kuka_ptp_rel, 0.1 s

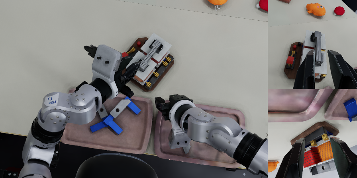R joints -81 -73 82 -25 -55 -18 31, 286 -65 57, 46 41 -79, -33 90 27, 35. L joints -46 20 -4 -26 -85 68 51, 340 20 144, 76 -50 -42, -41 -87 29, 19. Camera 84 -18 916, 24 3 -97, 14 -99 0

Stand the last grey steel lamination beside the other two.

R: PTP_REL {A1 -0.29, A2 0.03, A3 0.22, A4 -0.80, A5 1.28, A6 -0.31, A7 1.80}
R: GRIP(34.5)
L: PTP_REL {A1 -0.11, A2 0.00, A3 -0.04, A4 0.12, A5 0.07, A6 -0.01, A7 -0.03}
L: GRIP(19.6)
